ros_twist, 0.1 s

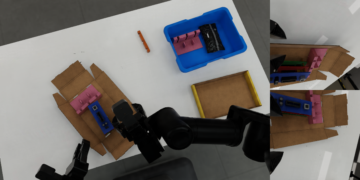R 341 35 154, 56 14 -81, 30 -95 5, 69. L 281 228 64, 73 -24 -63, 33 -69 64, 33. Camera 209 37 1024, 23 -7 -97, -29 -96 0

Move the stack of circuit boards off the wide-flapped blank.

right_twist: {linear: {x: -0.027, y: 0.203, z: -0.121}, angular: {x: 0.20, y: -0.43, z: -0.15}}
right_gripper: {position: 0.070}
left_twist: {linear: {x: 0.049, y: 0.134, z: 0.203}, angular: {x: 0.05, y: -0.10, z: -0.04}}
left_gripper: {position: 0.042}
